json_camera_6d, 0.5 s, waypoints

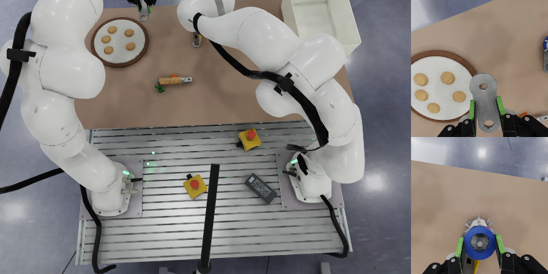R -29 -509 1152, -10 -4 99, 95 -29 9, 48. L -236 -500 1106, 2 30 95, 99 10 -5, 35. Camera 1083, -1 -29 -96
{"right": {"position": [-0.029, -0.509, 1.152], "rotation": [-0.289, -0.955, -0.070, 0.952, -0.295, 0.087], "gripper": 0.048}, "left": {"position": [-0.236, -0.500, 1.106], "rotation": [0.114, -0.949, 0.293, 0.993, 0.104, -0.050], "gripper": 0.035}}

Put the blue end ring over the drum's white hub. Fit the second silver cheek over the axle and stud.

{"right": {"position": [-0.030, -0.505, 1.162], "rotation": [-0.289, -0.955, -0.070, 0.952, -0.295, 0.088], "gripper": 0.007}, "left": {"position": [-0.236, -0.500, 1.106], "rotation": [0.114, -0.949, 0.293, 0.993, 0.103, -0.050], "gripper": 0.000}}
